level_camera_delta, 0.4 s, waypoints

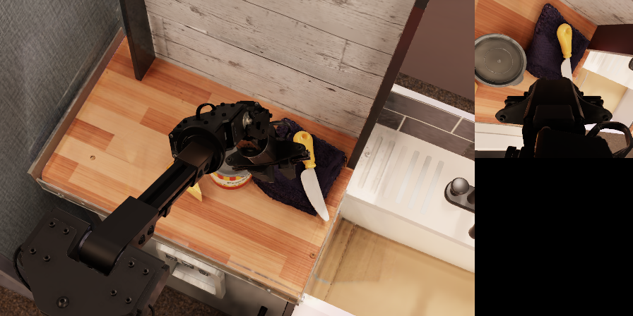R 51 786 307, 36 93 3, 93 -36 2, 18. Camera 866, 0 93 38, 100 0 0

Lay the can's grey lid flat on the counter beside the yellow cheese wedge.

R512506503499497513496
